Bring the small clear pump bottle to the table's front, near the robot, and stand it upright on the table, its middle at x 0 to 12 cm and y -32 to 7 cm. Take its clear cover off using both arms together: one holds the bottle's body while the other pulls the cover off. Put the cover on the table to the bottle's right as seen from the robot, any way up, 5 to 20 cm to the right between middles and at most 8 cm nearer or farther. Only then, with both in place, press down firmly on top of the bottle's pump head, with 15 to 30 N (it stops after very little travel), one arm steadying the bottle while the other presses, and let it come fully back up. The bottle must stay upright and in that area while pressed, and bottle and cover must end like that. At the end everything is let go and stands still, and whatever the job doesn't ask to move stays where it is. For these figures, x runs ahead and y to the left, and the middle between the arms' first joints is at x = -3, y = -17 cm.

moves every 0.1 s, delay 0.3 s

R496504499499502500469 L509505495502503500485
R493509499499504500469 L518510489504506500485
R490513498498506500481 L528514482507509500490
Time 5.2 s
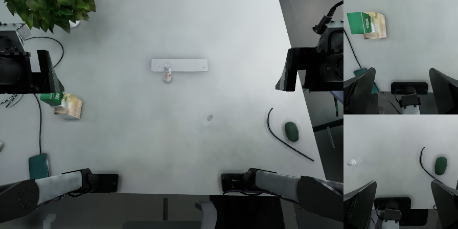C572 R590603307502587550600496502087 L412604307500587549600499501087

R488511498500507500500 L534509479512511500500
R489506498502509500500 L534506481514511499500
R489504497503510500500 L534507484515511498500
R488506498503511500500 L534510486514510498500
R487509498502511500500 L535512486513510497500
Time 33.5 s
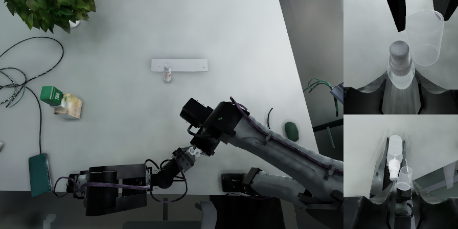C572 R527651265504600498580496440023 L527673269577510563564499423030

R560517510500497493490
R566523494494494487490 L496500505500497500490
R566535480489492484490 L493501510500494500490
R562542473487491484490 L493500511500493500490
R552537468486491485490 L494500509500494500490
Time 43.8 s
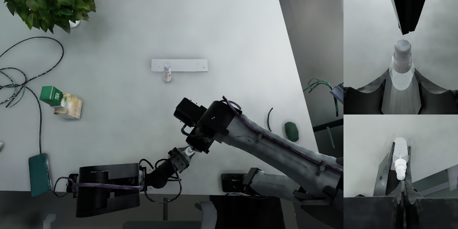C572 R522651267503600501581498441000 L523671268579511561561498421031

L499505499
L499504499
L499504499
L499504500
L499504500
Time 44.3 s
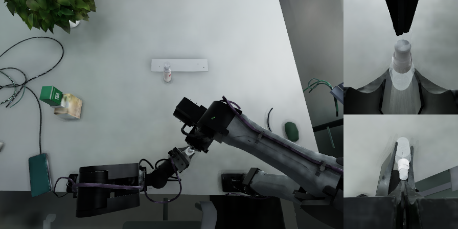C572 R521651268502600501580499440000 L523671268579511561561498421031

L499504499
L499504499
L499504499
L499504500
L499504500
R499503498 L499504500
R497506497 L499504499
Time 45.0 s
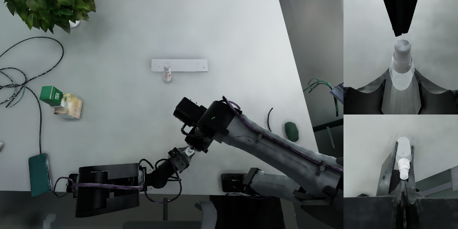C572 R521651268502600501580500440000 L523671268579511561561498421031

R498507498 L500504499
R499508497 L500504499
R500509497 L499504500
R500510497 L499504500
R503512497500500497500 L499504500
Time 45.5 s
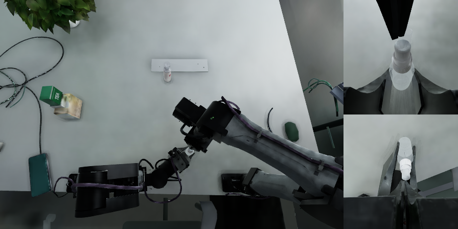C572 R520652268501600502580500440000 L523671268579511561561498421031

R506513497499500495500 L499504499
R511516497499499492500 L500504499
R515519498500499490500 L499504499
R520524498499499487500 L499504500
R525530497499499483500 L499504500
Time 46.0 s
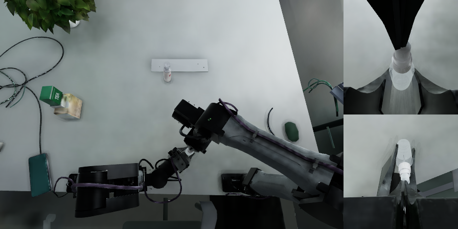C572 R520654267502600501579499439000 L523671268579511561561498421031

R528533497499499482500 L499504499
R531535497499498480500 L500504499
R530532498500498481500 L499504499
R530531498500498482500 L499504500
R530531498500498482500 L499504500
R530531498500498482500 L499504499
R530531498500498482500 L499504499
R530531498500498482500 L499504499
R520522498500499487500 L499504500
R511512499501499493500 L499504500
R505502499501499497500 L499504500
R499496498500499501500 L499504499
R499483498 L499504499
R500470498 L499504499
R501472498 L499504500
R505482495 L499504500
R510493491498499496500 L499504500
R509495492498499496500 L499504499
R507495493498499497500 L499504499
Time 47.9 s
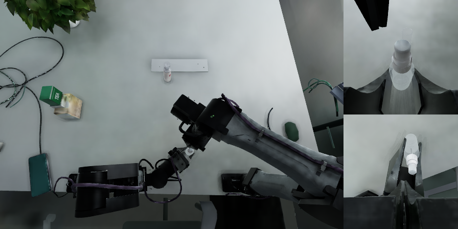C572 R518648269499600503579503439000 L523671268579511561561498421031

R505495495 L499504499
R503496498 L499504500
R501497499 L499504500
R500498500 L499504500
L499504499
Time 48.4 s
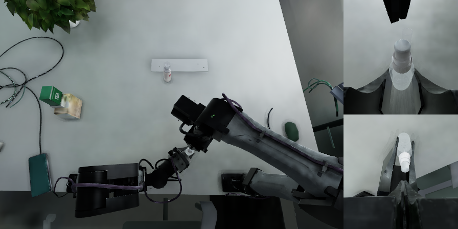C572 R520647267503600501580498440000 L523671268579511561561498421031

L499504499
L499504499
L499504500
R505498504503499499540 L499504500500500502540
R510496507505497498540 L499504500500500502540
R517494511507496496540 L500502499500500501538
R524493516509494494534 L507484500501501492506
R530493520511492492528 L507484500502501492500
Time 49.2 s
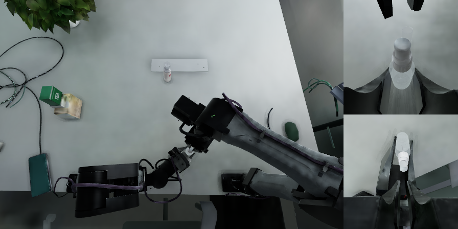C572 R520647267503600501580498440024 L522674268578516561562501421051

R535493524513492491513 L507484500502501492500
R537491524514491490500 L497479491500503494500
R537491524514490490500 L486473483499505495500
R530496518510492491500 L486473483499504495500
R527495516509493491500 L490461484497505497500
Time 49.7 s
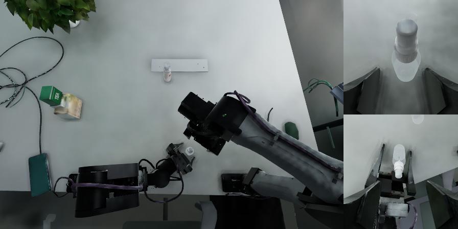C572 R527644271507599511584501446071 L520677269576519561562503422072

R525493515508494491500 L494452488495504497500
R524490515508494491500 L491447489494504499500
R520490513507496493500 L493462491495503499500
R518480515509495493500 L491466493493504507500
R519472516510494493500 L491457495491505511500
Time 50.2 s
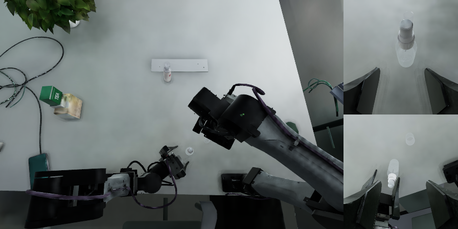C572 R535640277511597523588501453071 L514667264579523557558503418072

R516476515508496494500 L498452496493504505500
R515486510506498495500 L502462499495502500500
R513497506503499494500 L498494499497501503500
R511501505502499495500 L498500500498500502500
R509501506502500496500 L504489502498499496500
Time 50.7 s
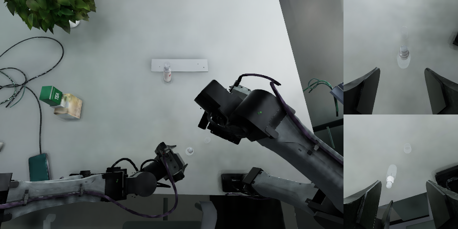C572 R539632280513594532591502459071 L511650261580531551553501415072

R508501507502500497500 L508483503499499493500
R506501506502500497500 L509481503499499492500
R504501504 L509481502500499492500
R501501502 L509482502500499493500
L507485501501499494500
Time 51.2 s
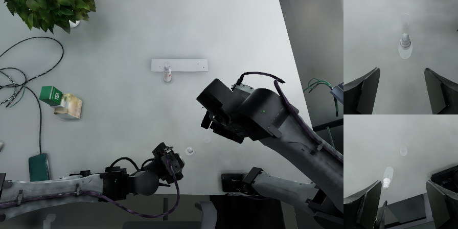C572 R541632281515593532591499459071 L508655260578540549552503415072

L505487501501500494500
L503491501501500496500
L502494500501500497500
L500497500
hold
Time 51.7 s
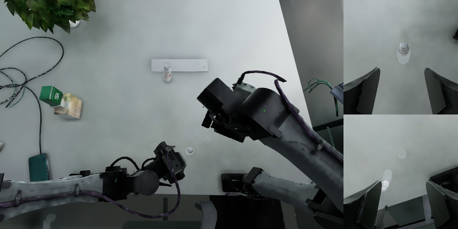C572 R542631282517593534591498460071 L510651261579536549553500415072

hold
L499502500
L499503500
L499503500
L499503500
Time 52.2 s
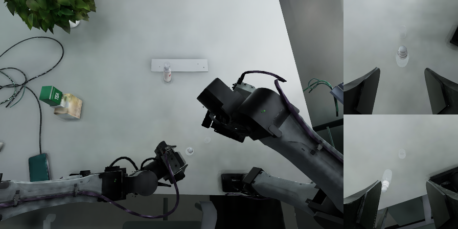C572 R542631282517593534591498460071 L511649261580534549553499415072

L499503500
L499503500
L499503500
L499503500
L499503500
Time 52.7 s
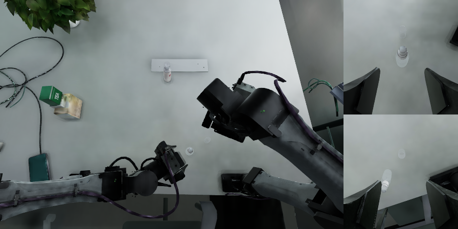C572 R542632282517593533591498460071 L511649261580534549553499415072

L499503500
L499503500
L499503500
L499503500
L499503500
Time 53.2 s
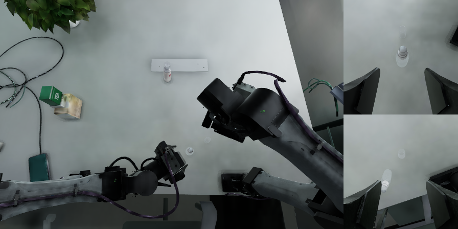C572 R542632282517593533591498460071 L511649261580534549553499415072

L499502500
L499502500
L499502500
